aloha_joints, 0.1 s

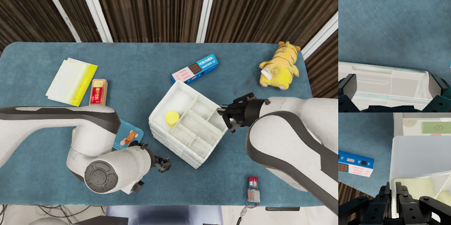R joints 44 -32 -42 -162 27 159 56, 435 -156 242, 35 53 -77, -84 55 0, 5. L joints 77 40 -84 -163 113 154 55, 324 43 79, 33 -27 -90, 49 87 -8, 85. Camera 192 -17 845, 35 3 -94, 7 -100 -1
[1.338, 0.706, -1.459, -2.836, 1.975, 2.694, 0.965, 1.00, 0.775, -0.566, -0.742, -2.820, 0.479, 2.767, 0.984, 0.06]

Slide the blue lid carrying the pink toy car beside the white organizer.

[1.471, 0.688, -1.396, -2.825, 1.691, 2.837, 1.264, 1.00, 0.775, -0.566, -0.742, -2.820, 0.479, 2.767, 0.984, 0.00]
